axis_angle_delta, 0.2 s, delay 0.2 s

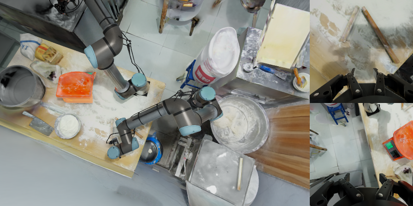R -326 -801 439, 0 0 -100, 92 -39 0, 88. L 541 -292 100, 0 0 -100, -56 83 0, 57. Camera 350 -71 1379, -16 -3 -99, -20 98 0

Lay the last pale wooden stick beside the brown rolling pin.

right position: 0.0 0.0 0.0
left position: 6.9 18.7 3.4; rotation: 0.01 0.00 1.00 26.6; gripper: 5.7
